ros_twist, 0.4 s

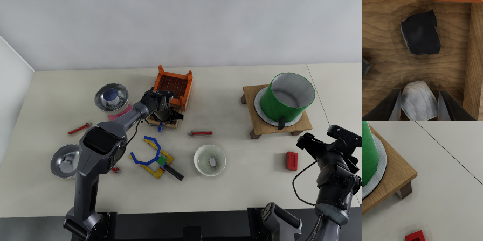R 207 -454 226, 60 -45 -66, -60 -80 0, 100. L 415 54 30, 15 -14 -98, -26 -96 10, 29. Camera -1 -2 857, 44 0 -90, -2 -100 -1

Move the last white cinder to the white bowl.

right_twist: {linear: {x: 0.000, y: 0.000, z: 0.000}, angular: {x: 0.00, y: 0.00, z: 0.00}}
right_gripper: {position: 0.100}
left_twist: {linear: {x: 0.000, y: 0.000, z: 0.001}, angular: {x: 0.00, y: 0.00, z: -0.01}}
left_gripper: {position: 0.021}
